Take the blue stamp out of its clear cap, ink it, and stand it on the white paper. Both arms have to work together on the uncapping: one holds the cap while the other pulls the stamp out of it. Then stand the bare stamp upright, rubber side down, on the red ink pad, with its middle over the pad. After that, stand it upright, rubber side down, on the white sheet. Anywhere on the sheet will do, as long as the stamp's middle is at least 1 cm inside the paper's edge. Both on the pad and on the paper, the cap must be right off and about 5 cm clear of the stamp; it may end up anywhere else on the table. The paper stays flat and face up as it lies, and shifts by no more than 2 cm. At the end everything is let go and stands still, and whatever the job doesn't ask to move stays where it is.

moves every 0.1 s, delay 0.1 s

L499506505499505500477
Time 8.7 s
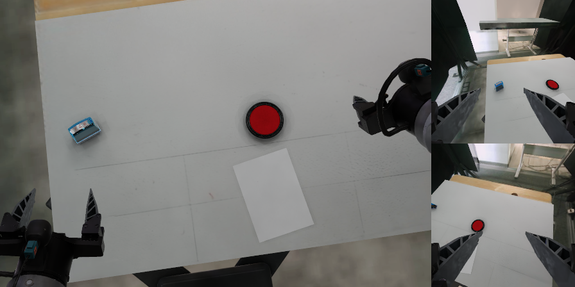C579 R560730315477582552591500541079e618629237 L443728275500556583600500500079e425659153

L497512510498509501477
L491523520498517503487
L491530527497524503500
L485534532497526505500
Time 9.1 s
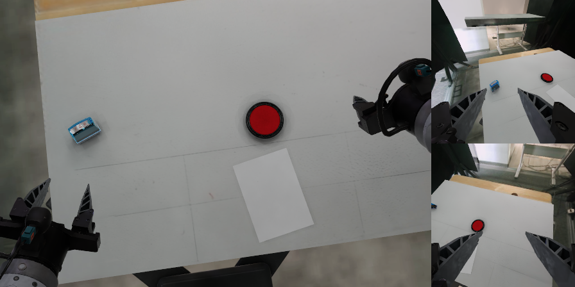C579 R560730315477582552591500541079e618629237 L443735280516559579598500480057e418662161

L485534533497527504500
L485535533496527504500
L484534535496527505500
L485533535497527505500
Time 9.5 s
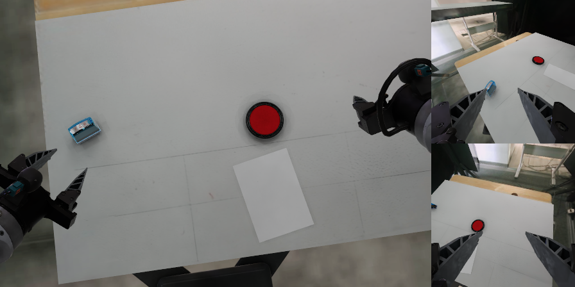C579 R560730315477582552591500541079e618629237 L440750291543565563582500443057e404669184

L484532536497526504500
L487528532497521503500
L489523530498517502500
L494516521499512501500
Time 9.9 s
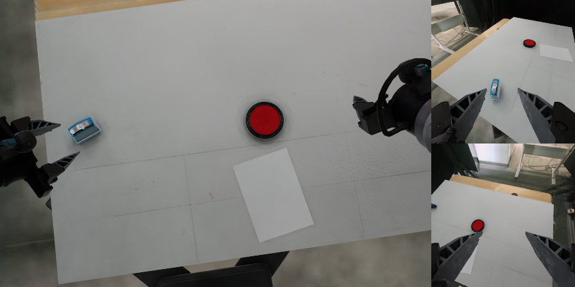C579 R560730315477582552591500541079e618629237 L436763302559569541556500417057e404675210

L496511516499508501500
L498505508499504501500
L499501505
hold
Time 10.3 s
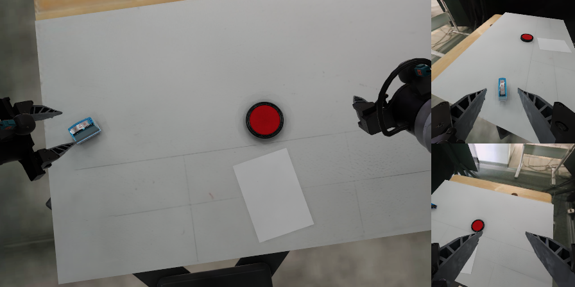C579 R560730315477582552591500541079e618629237 L434767307562571534548500412057e408677223

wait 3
L503508502
L507516503500501500500
L511521505
L511523506500502500500
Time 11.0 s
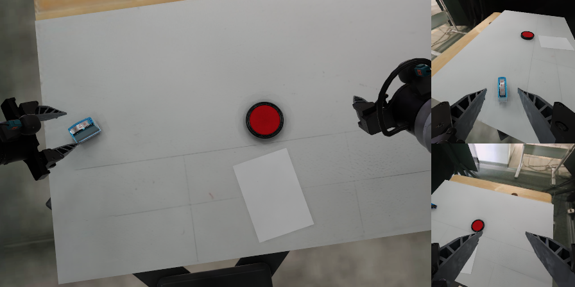C579 R560730315477582552591500541079e618629237 L436771307562571533547500412057e411678226

L509517505
L506511505
L502505503
L501502501
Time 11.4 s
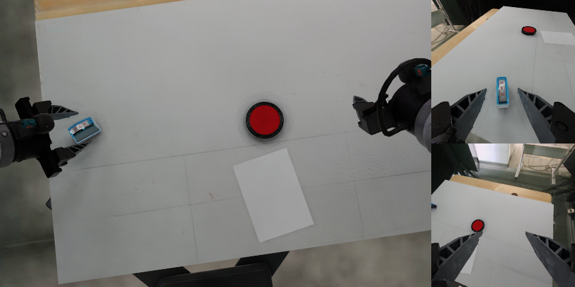C579 R560730315477582552591500541079e618629237 L439778309563571532545500411057e417679234

hold
hold
hold
hold
R500500500500500500490 L500500500500501500460
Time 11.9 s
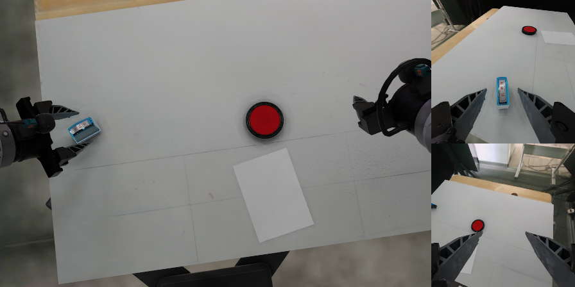C579 R560730315477582552591500541079e618629237 L439778309563571532545500411057e417679235

R500500500500500500490 L500500500500500500460
R500500500500500500494 L500500500500500500460
L500500500500500500476
L499500499500500500481
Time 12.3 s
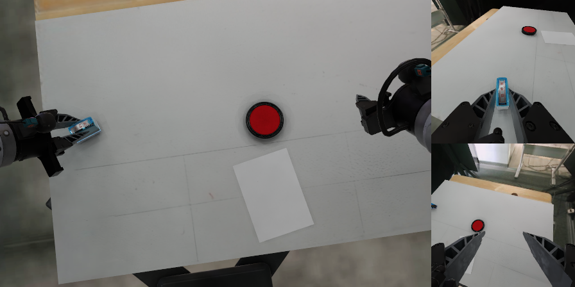C579 R560730315477582552591500541069e618629237 L439778309563571532545500411019e417679235

L499500500500500500481
L499500500500500500481
R488504499503497502500 L500488500
R475509498506494505500 L500475500
R455519493509490509500 L518464502496496495490
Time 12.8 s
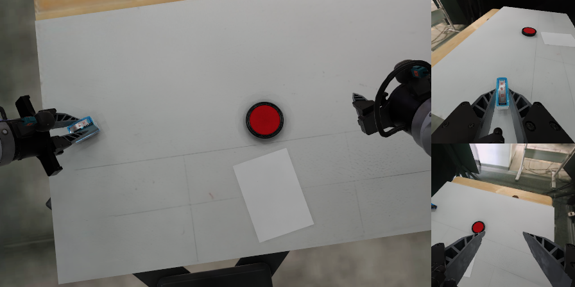C579 R557730316474580554590500544069e618631238 L439775309563571532545499411019e416679232

R441524491513487511500 L536460504490491491490
R431528487513485513500 L556463508486488486490
R430529487513485514500 L563470510484486484490
R430529489514485514500 L568474510483485483490
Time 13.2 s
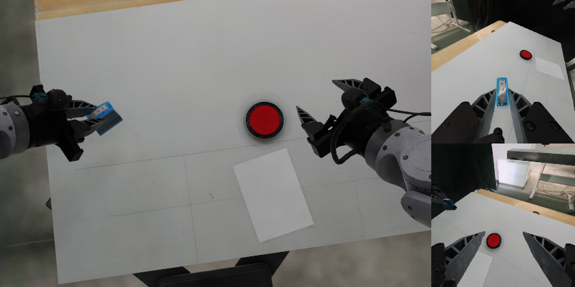C579 R534738314451562561579502561069e613646241 L454761312568567530557477421019e414680225

R430529489514485513500 L568474511482484483490
R437526490512487512500 L560476510485487485490
R444522491510489511500 L553478509488489487490
R460516494507492507500 L536485506491492491490
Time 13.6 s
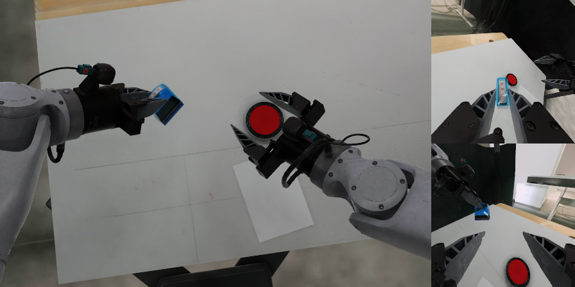C579 R508747310429539559565501576069e601666244 L478752316575559530564447444019e423686225

R472511496505495504500 L526489504494495494490
R487505500503498502500 L512495503497497497490
R495502499 L506496501
hold
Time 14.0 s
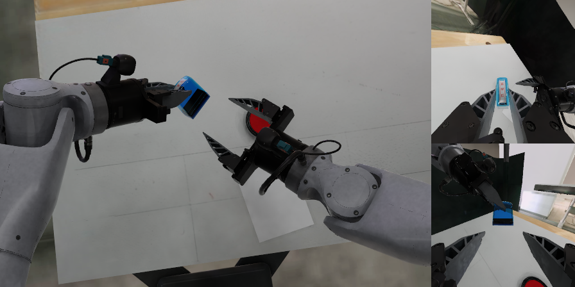C579 R499751309424531557560500580069e593674245 L487748317577556530563438453019e429688225

hold
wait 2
R493502505
R487504509
R482505511
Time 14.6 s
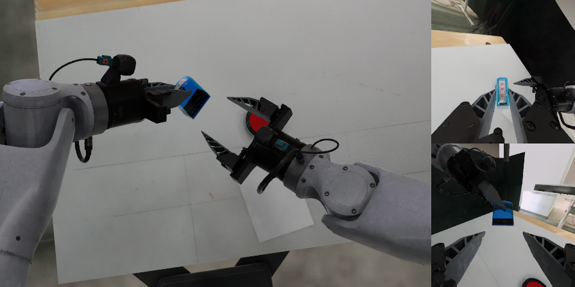C579 R498752310424531557560500580069e592674245 L487748317577556530563438453019e429688225

R481506512
R484504510
R488502508
R495501504
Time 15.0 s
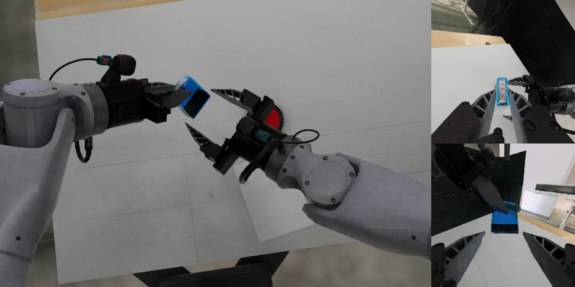C579 R491754314424531557560500580069e586677248 L487748317577556530563438453019e429688225

R499501502
hold
hold
hold
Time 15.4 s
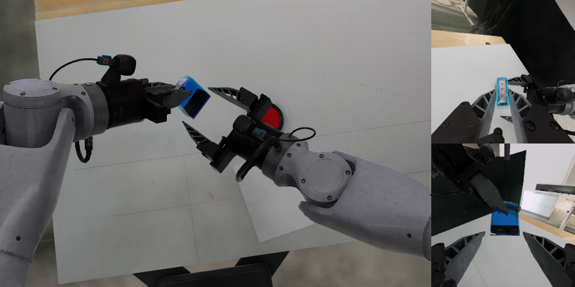C579 R490754314424531557560500580069e585678248 L487748317577555530563438453019e429688225

hold
R500500501499500500460
R500500500499500500460
R500499501500500500460
R499499500500500500460
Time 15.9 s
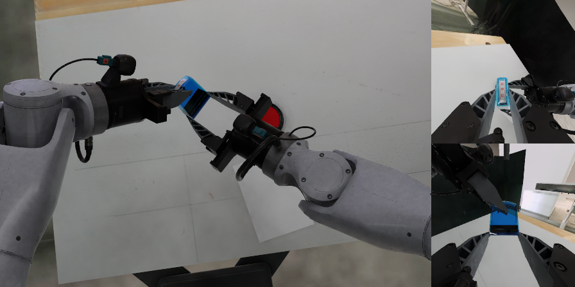C579 R491754314424531557560500580048e585678248 L487748317577555530563438453019e429688225

R499499500500500500460
R499499500500500500460
L499499501
L498498502
L495493504
L493489505
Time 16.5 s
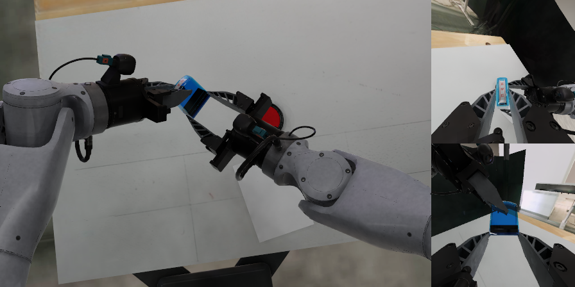C579 R490754314424531557560500580048e586678248 L487747317578556530563438453019e429688225

R509498493 L490484508
R518495487 L489482510
R538499479496502496490 L504499507507502507490
R553503475492503492490 L522515501512505512490
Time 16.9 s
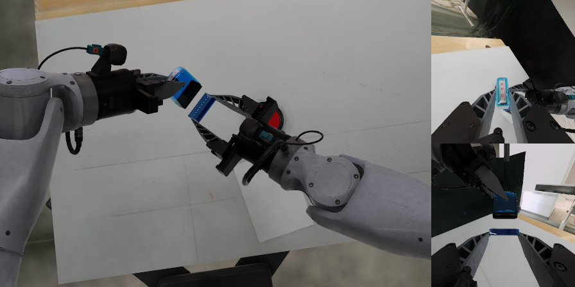C579 R495752311424532557560500580048e590675247 L484743320577556531564440452019e428687226

R565518481486506486490 L541526492512508513490
R568529490481509481490 L544531490512508513490
R567532494479509479490 L546533489513509513490
R565530496480509479490 L545535488513509513490
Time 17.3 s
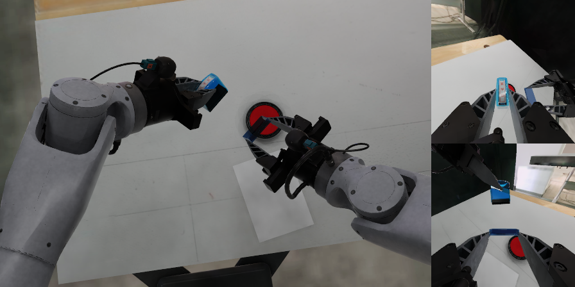C579 R519761304440560553568504573048e602665243 L498753319568564536568464436019e434689225

R563529498481509480490 L543533488512508513490
R562528498481509480490 L542531489511507512490
R553524500485508483490 L536526491509506510490
R545520502488507486490 L529522491507505508490
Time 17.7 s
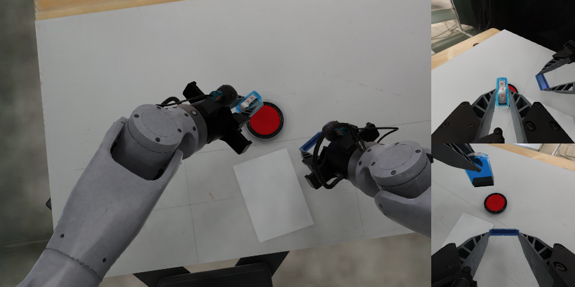C579 R544773302467587537578503563048e605659245 L514766316559569542565490425019e443691225

R531514501491505491490 L519515495505504506490
R519509502495503494490 L513510497503503504490
R509505501497502497490 L506504501502501502490
R503502501 L502502501
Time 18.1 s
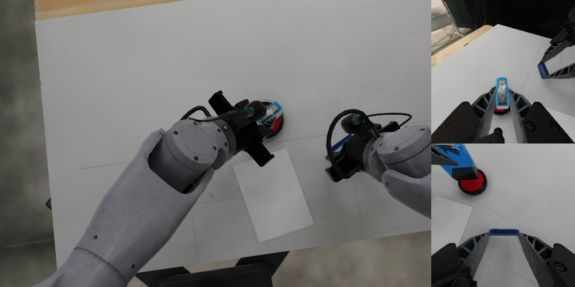C579 R555779302480594528581500558048e605660246 L522771314556570543562499422019e448691227

L499501501
hold
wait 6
R500506500 L498508500
R500511500 L496515501
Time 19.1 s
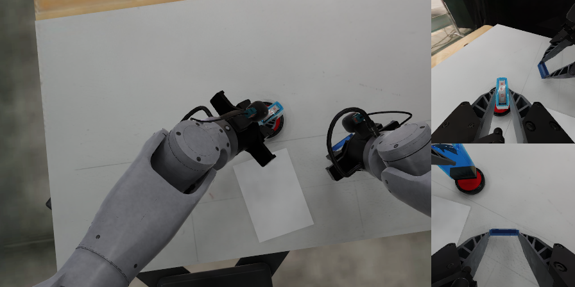C579 R556779302481594528582500557048e604660247 L522772314556570544562500421019e449691227

R499513499 L496515501
R499512498 L498511501
R499507497 L500505501
R499503497
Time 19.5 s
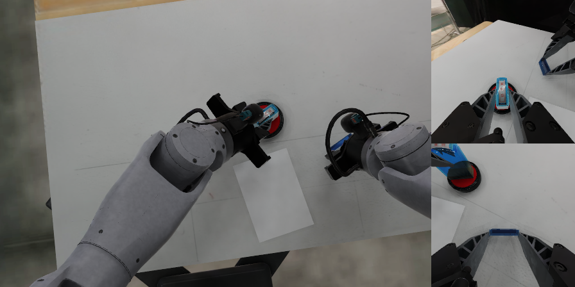C579 R556783303481594528582500557048e602663247 L521777314556570544562500421019e450691229

R499501497
R499501498
R500501498
R500501498
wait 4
R500500500500500500515 L500500499500500500514
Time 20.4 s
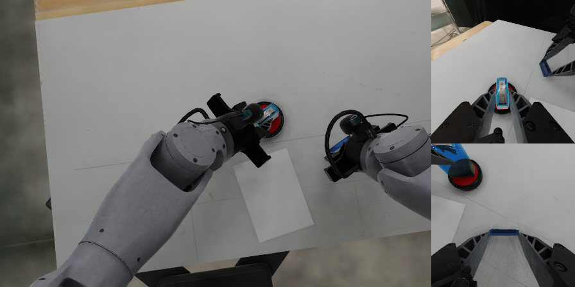C579 R556784302481594528582500557048e602663247 L521777315556571544562500421019e451691229

R500500500500500500515 L500500500500500500512
R500500500500500500513 L500500500500500500510
hold
hold
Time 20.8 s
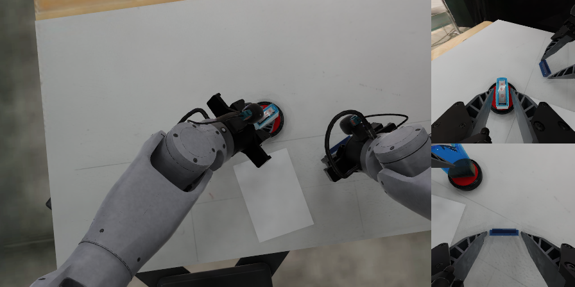C579 R556784302481594528582500557062e602663247 L521777315556571544562500421030e451691229

hold
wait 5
L500500500500500500470
L500500500500500500470
L500500500500500500481
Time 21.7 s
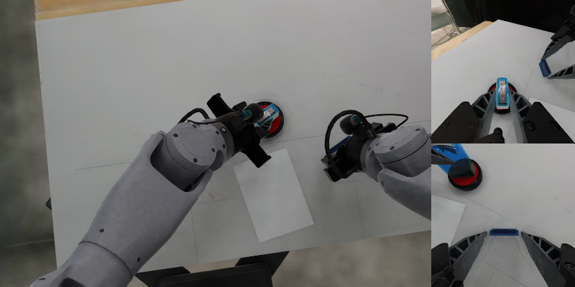C579 R556784302481594528582500557062e602662247 L521777315556571544562500421019e450691229

L500500500500500500481
L500500500500500500481
R501487498 L500490499
R503474496 L500479499
R504459497 L503478478501505500490
R505451497 L505484456501510500490
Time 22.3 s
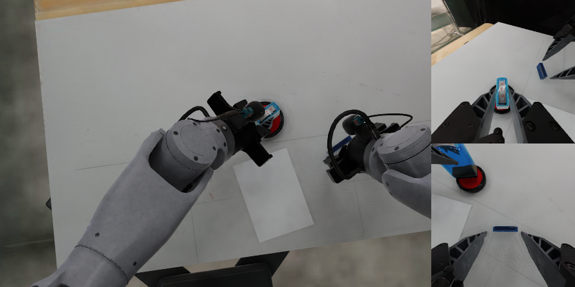C579 R556777300480594527582500557062e605658246 L521772313556571543561500421019e448691226

R503460500 L506495438499513500490
R503472502 L507500435499514500490
R501486502 L506508440500513500490
R500494503 L506513447500511500490
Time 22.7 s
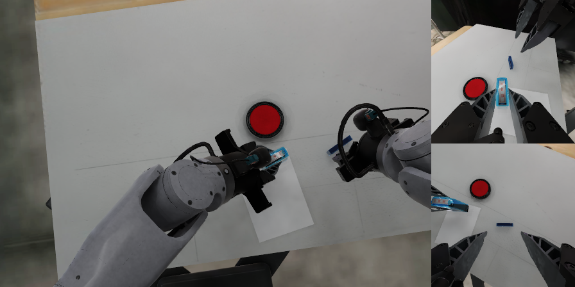C579 R557764300481594527582500558062e611649244 L524770291563570533546500411019e439692215

R499498502 L502521468499506500490
R499498502 L501526486
R499498501 L499521497
R499498501 L501513500
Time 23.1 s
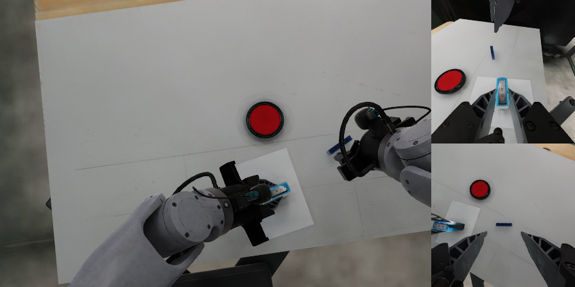C579 R557763300481594527582500558062e611649244 L525778280565570528540500408019e438692212

L501505502
hold
hold
hold
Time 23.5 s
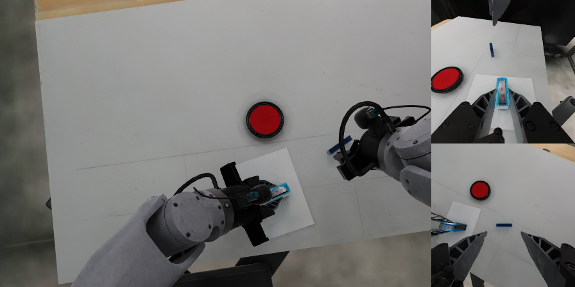C579 R557763300481594528582500557062e612648244 L525780280565570528540500408019e440693213

L500501500500500501523
L500501500500500501523
L500500500500500500519
hold
hold
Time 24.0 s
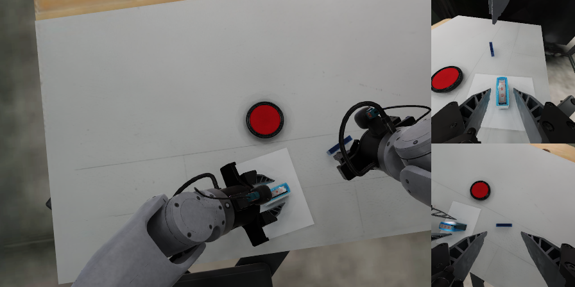C579 R557763300481594528582500557062e612648244 L525780280565571528540500408041e439693212

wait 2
L495488498
L490477496
L484465493
L481459490
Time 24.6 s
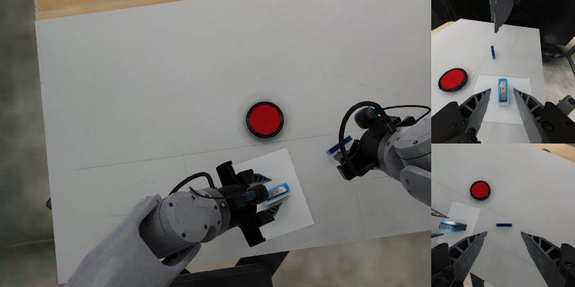C579 R557763300481594528582500557062e612648244 L522774279565571528540500408041e435692210

L485466492
L489477494
L495490496
L498498498
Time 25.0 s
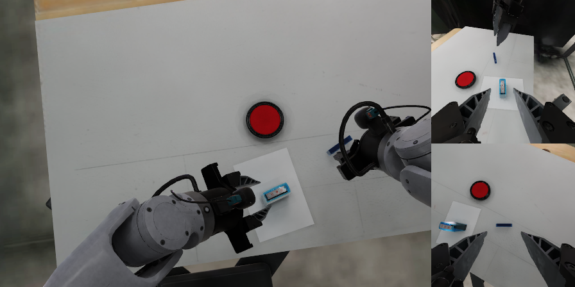C579 R557763300481594528582500557062e612648244 L517762277565571528540500408041e427689205

L499501498
hold
hold
hold
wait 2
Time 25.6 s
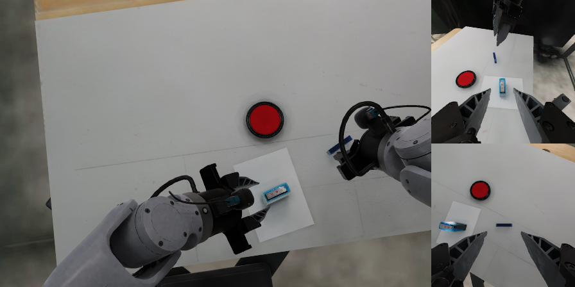C579 R557763300481594528582500557062e612648244 L517762277565571528540500408041e426689204

hold
hold
hold
hold
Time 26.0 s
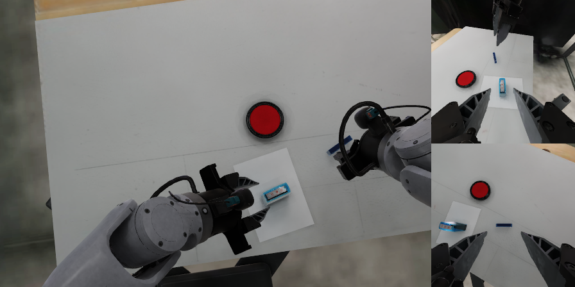C579 R557763300481594528582500557062e612648244 L517762277565571528540500408041e426689204

hold
hold
hold
hold
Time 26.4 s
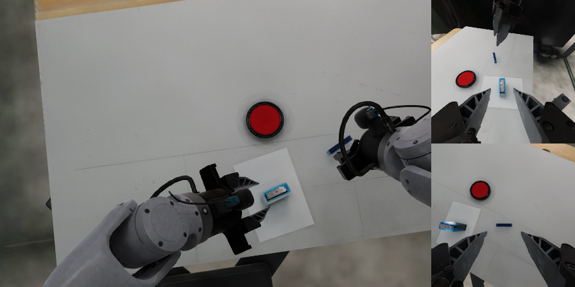C579 R557763300481594528582500557062e612648244 L517762277565571528540500408041e426689204

hold
hold
hold
hold
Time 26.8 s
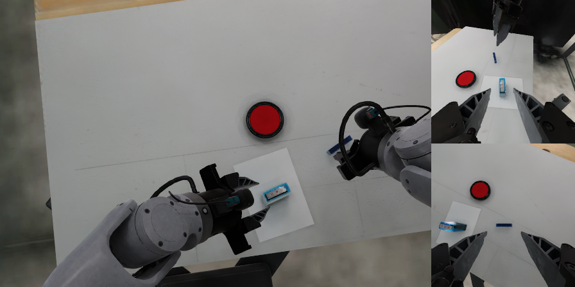C579 R557763300481594528582500557062e612648244 L517762277565571528540500408041e426689204

done
